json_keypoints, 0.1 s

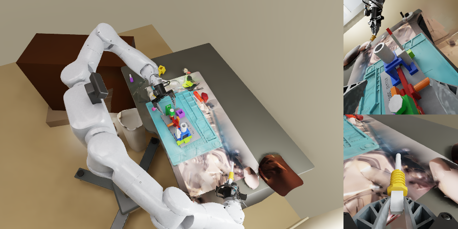R 482 -406 49, 58 60 -55, 73 -69 1, 15. L 379 82 126, 6 -89 -46, -82 21 -53, 82. Camera 68 -577 1118, 26 51 -82, 89 -45 0
{"right": {"points": [412.4, -477.8, 115.6, 468.9, -393.6, 49.1, 494.2, -417.5, 49.5]}, "left": {"points": [371.3, 188.4, 181.0, 337.2, 93.1, 98.9, 421.0, 71.2, 152.7]}}

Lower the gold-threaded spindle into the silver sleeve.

{"right": {"points": [412.1, -477.6, 115.9, 474.0, -398.5, 49.5, 488.6, -412.3, 49.7]}, "left": {"points": [371.2, 188.4, 181.0, 337.1, 93.1, 98.7, 421.1, 71.2, 152.8]}}
